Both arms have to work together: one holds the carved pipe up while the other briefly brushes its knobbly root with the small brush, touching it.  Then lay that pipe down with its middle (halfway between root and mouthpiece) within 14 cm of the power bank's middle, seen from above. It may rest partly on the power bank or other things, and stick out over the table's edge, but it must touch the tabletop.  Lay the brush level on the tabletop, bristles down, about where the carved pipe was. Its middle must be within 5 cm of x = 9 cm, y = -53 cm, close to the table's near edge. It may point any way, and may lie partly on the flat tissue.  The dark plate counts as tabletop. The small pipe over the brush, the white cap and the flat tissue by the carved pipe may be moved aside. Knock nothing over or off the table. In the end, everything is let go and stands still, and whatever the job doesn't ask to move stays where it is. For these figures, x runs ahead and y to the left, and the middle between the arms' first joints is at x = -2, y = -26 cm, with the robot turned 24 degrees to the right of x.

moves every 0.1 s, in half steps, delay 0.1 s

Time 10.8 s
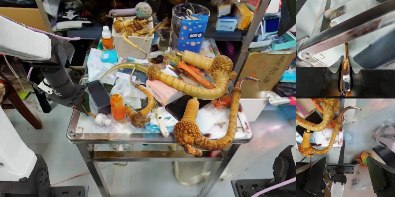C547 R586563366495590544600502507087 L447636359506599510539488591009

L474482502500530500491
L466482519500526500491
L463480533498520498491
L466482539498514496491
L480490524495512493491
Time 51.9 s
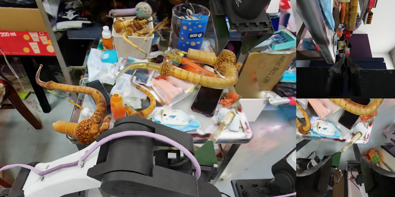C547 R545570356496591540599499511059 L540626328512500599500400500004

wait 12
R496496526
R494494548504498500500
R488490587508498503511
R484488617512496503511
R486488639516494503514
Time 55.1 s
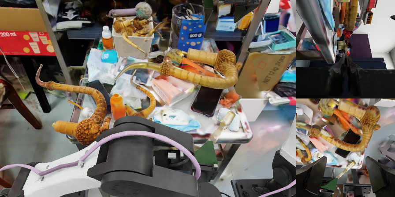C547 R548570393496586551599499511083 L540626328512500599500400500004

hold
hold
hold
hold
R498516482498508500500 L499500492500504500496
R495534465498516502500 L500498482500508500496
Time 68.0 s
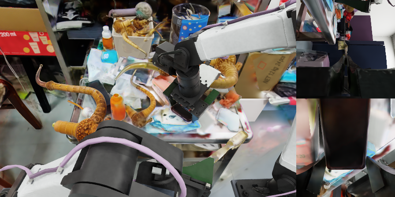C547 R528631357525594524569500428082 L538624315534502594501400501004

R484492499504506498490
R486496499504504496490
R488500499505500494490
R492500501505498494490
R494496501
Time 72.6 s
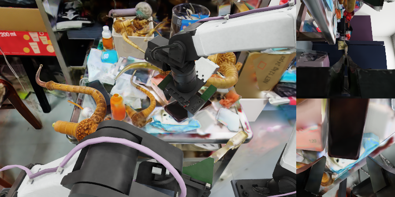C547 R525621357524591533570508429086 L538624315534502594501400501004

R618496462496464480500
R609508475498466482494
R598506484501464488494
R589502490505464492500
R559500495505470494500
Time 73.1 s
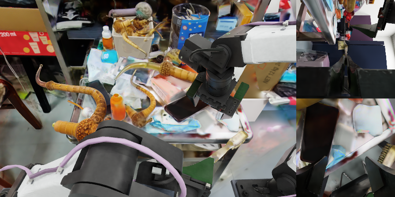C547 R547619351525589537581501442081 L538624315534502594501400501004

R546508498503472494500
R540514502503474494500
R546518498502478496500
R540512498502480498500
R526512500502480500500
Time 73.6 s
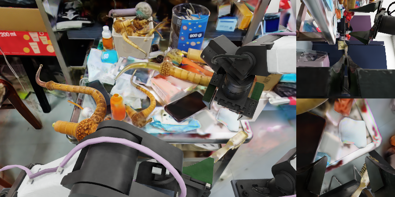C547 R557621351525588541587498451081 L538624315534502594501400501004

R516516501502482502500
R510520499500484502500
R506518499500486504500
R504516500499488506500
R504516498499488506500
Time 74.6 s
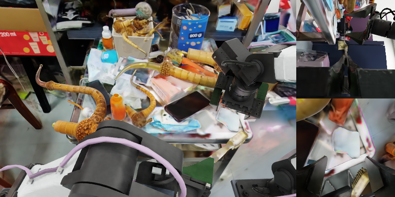C547 R563624354525586545590496458081 L538624315534502594501400501004

R495506488497494508500
R495506490497494508500
R495504492497494506500
R494504495
R496502498
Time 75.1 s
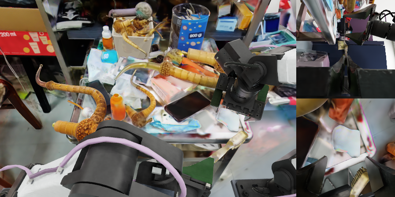C547 R563625353521587545591498459081 L538624315534502594501400501004

hold
hold
hold
hold
R505516508
R511530515
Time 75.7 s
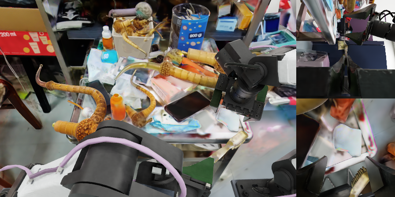C547 R562625352520587545592499461081 L538624315534502594501400501004

R512538519
R506540519
R500536518
R499530516
R499526514
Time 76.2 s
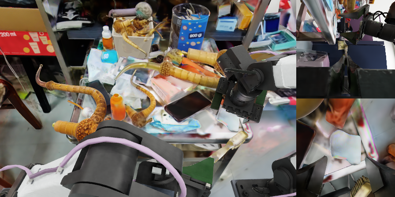C547 R564631355520587545592499460081 L538624315534502594501400501004

R499522512
R501522510
R501524508
R501522506
R502520504
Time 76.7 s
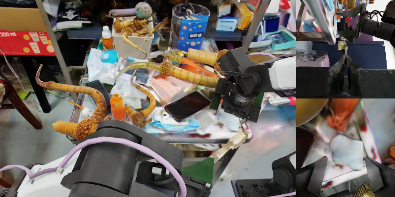C547 R564633357520587546592500460081 L538624315534502594501400501004

R502516502
R502514500498500498480
R500514498496500498480
R500514498496500498488
R500512498496500498495
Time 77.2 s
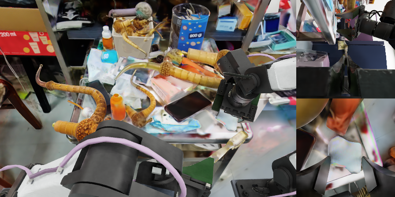C547 R565634357519586546592501460066 L538624315534502594501400501004

R500512498496500498495
R500512498496500498495
R500512498496500498505
R502512498
R502512496
R500512496
R500512498
R500512496
R502512498
R502512498
R495510493496504498500
R489506491496508498500
R473506484496520498500
R456506474494530499500
R462506473494528501500
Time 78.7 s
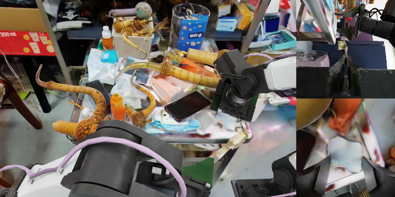C547 R562634358522585547591500458066 L538624315534502594501400501004

R469506469494532501500
R475506468492534501500
R473506466492532501500
R475506468492532501500
R487506469492526501500
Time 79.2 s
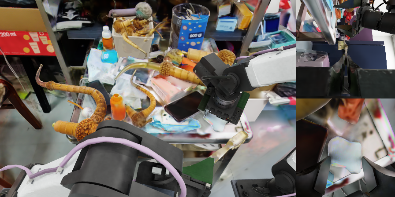C547 R555634356527585545585501447066 L538624315534502594501400501004

R488506471492520501500
R488508471492516501500
R485508471490512499500
R483508470490510499500
R487508471490510501500
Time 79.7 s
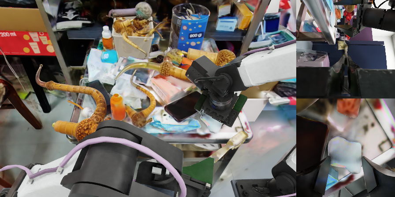C547 R552634355531584544580502441066 L538624315534502594501400501004

R491510469488508501500
R493510469488506501500
R493510469486506501514
R493512469486504501510
R494510471486504499506
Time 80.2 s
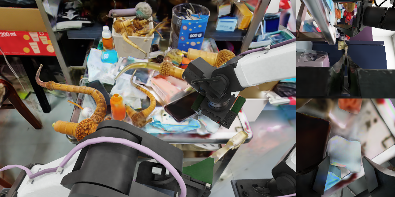C547 R550635354530585543579503439073 L538624315534502594501400501004

R502502480490504497500
R506500482492504495500
R507498485494504495500
R505498488494504495500
R507498489494502495500
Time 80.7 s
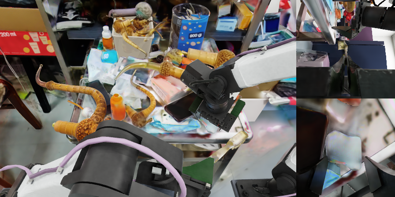C547 R549636352530586541578502438076 L538624315534502594501400501004

R507500491494500495500
R507500491
hold
hold
R495500506
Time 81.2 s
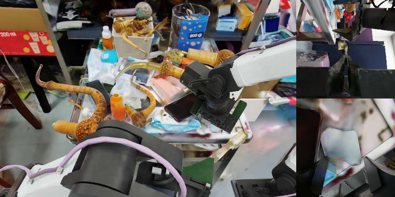C547 R550636350532587537578498437076 L538624315534502594501400501004

R495498506
R495498506
R495500506
R495500506
R495500506
R495500506
R497500506
R495500506
R497500506
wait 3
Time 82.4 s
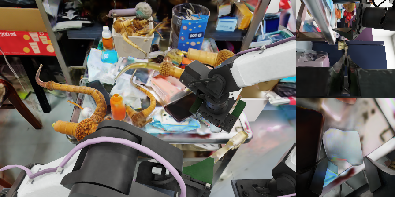C547 R550636351532587538578499437076 L538624315534502594501400501004

hold
R498490498
R496478496
R500448496500496500500
R507422493500490498500
R525390494498480498500
R542374498496470496500
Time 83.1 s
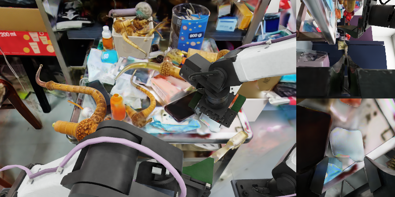C547 R548629353529586541579503439076 L538624315534502594501400501004

R557384511493464493500
R568402522491458489500
R571436542489452489500
R569454560489446489500
R563466580493440493500
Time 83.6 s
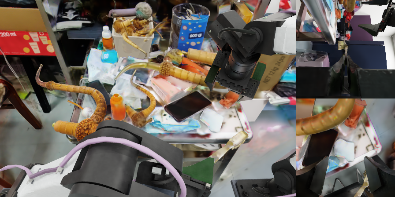C547 R558610361522586546588502453076 L538624315534502594501400501004

R553472601496436496500
R541482610500436500500
R534484613502438500500
R520492598506446503500
R508500587508454503500
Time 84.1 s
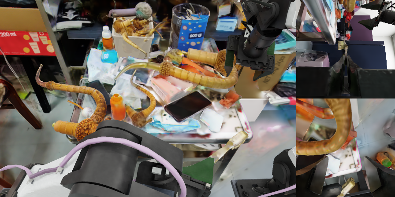C547 R572607379512589544598497479076 L538624315534502594501400501004

R494516568508462503500
R489522559508470505500
R488512543510480505500
R491498533510488505500
R494486526512492503500
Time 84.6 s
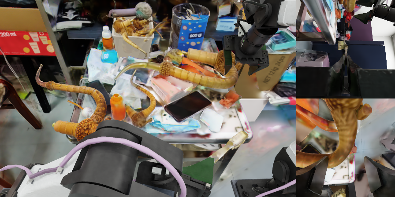C547 R573613388504590544600498496076 L538624315534502594501400501004

R494486522510494503500
R494486520510496503500
R494488518508496505500
R497488516508498505500
R499490512
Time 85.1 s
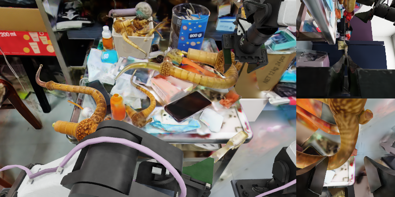C547 R572612390502588547600499499076 L538624315534502594501400501004

R499494506
hold
hold
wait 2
R507520507492502499500
R515542513484504499500
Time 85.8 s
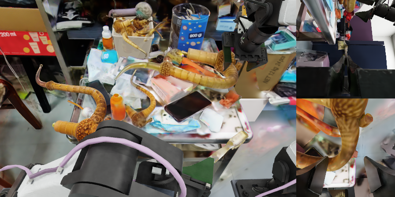C547 R572611391500587548600500499076 L538624315534502594501400501004

R513544511484504499500
R510556505484502499500
R502550502490500499500
R501548508494500499500
R501544508
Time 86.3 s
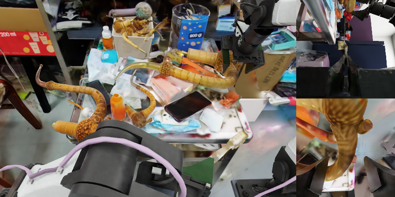C547 R574617395502590544600500497076 L538624315534502594501400501004

R501542506
R502540502
R502542498494500499500
R502542496492500499500
R503540492492500499500
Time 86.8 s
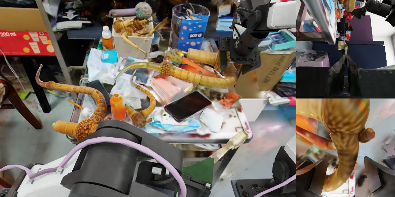C547 R574621398501589545600500497076 L538624315534502594501400501004

R503542490492500499500
R503540490492500499500
R503538488492500499460
R503536484490500499460
R502534480490500499460
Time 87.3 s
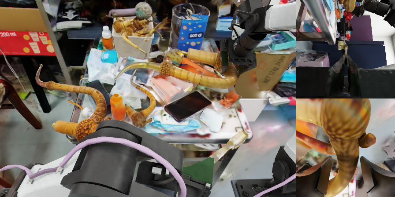C547 R574623400502589546600500497053 L538624315534502594501400501004

R496532482490500501460
R496532482490500501460
R496532482490500501460
R496532482490500501490
R498530480490500501490
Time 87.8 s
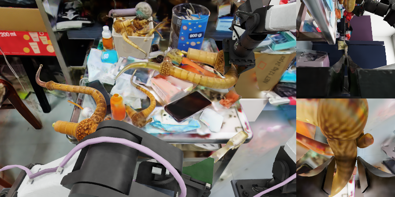C547 R574623400502589546600499497046 L538624315534502594501400501004

R498530480490500501490
R498530478488500501490
R498528478488500501490
R498528478488502501490
R498528478488502501490
R498528478488500501490
R498534472486502501490
R497538466484504503490
R494544459482504502490
R494548451478506502490
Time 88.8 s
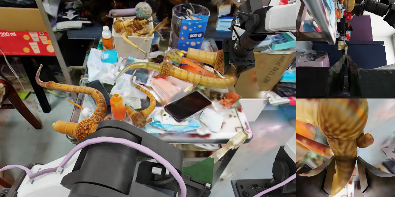C547 R574623401502588547600499498046 L538624315534502594501400501004

R495554445476506502490
R493556441474508502490
R490554435474510502490
R486554431472512502490
R482552426472514502490
